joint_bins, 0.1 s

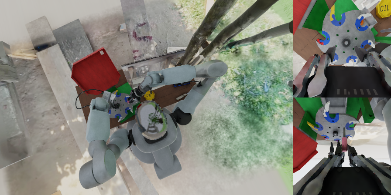R joints -102 -47 94 129 -81 27 29, 234 95 659, -13 70 -70, -98 -19 0, 16. L joints 49 82 -26 -136 -126 34 34, 264 210 600, 10 -10 -99, -64 -77 1, 58. Camera 51 23 1626, 17 -7 -98, -37 -93 0

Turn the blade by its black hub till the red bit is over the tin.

129 130 128 128 127 129 129 0 128 129 127 128 127 129 128 162
